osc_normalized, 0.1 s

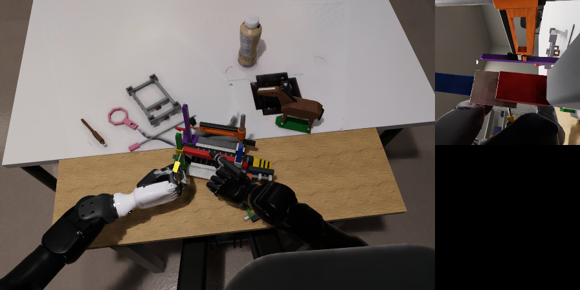R 462 55 122, 76 62 18, 15 10 -98, 22, tips -1 94 171, -1 138 178, -14 100 120, -32 100 120, -50 102 118. L 439 141 121, 89 -39 -23, -40 -92 2, 10, tips -1 106 161, -4 137 172, 7 102 116, 26 106 115, 44 111 111. Camera 117 64 872, 44 -3 -90, -8 -100 0

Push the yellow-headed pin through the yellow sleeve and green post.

[0.000, 0.000, 0.000, 0.000, 0.000, 0.000, 1.00, 0.000, 0.000, 0.000, 0.000, 0.000, 0.000, 0.000, 0.000, 0.000, 0.000, 0.000, 0.000, 0.000, 0.000, 0.000, 0.000, 0.000, 0.000, 0.000, 0.000, 0.000, 1.00, 0.000, 0.000, 0.000, 0.000, 0.000, 0.000, 0.000, 0.000, 0.000, 0.000, 0.000, 0.000, 0.000, 0.000, 0.000]
